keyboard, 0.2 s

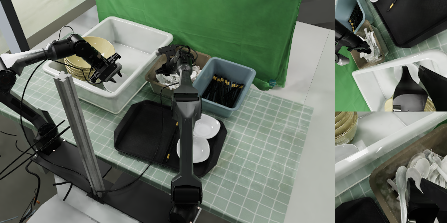R -5 894 1095, -31 76 57, 88 1 47, 21. L -201 802 944, 46 85 25, -72 52 -46, 27. Camera 1009, 0 73 69, 100 0 0

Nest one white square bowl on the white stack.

R> d9 r15 s11 e1 L> d17 f3 s19 i1 e4 l1
